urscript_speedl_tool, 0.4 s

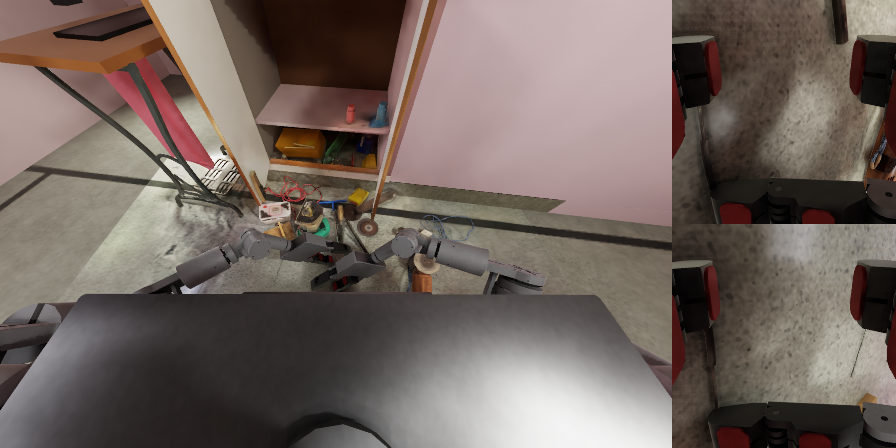R -51 872 220, -64 75 -15, -74 -66 -11, 106. L 12 873 368, 67 73 16, 73 -68 5, 106. Base. Camera 931, 0 84 54, 100 0 0

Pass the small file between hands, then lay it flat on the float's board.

speedl(in_tool([0.003, 0.002, 0.000, 0.00, 0.00, 0.01]), a=5) # right
rq_move(0) # right
speedl(in_tool([-0.015, 0.000, -0.002, 0.01, -0.01, 0.00]), a=5) # left
rq_move(0) # left
set_base([0.000, 0.000, 0.000])
